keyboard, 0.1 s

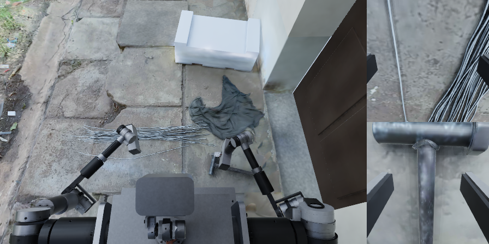R 197 1293 438, -9 100 2, 23 0 97, 46. L -292 1301 545, 9 99 14, -24 -11 96, 71. Camera 1412, -1 88 47, 100 2 0

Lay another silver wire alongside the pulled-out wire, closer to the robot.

L> d2 r1 w2
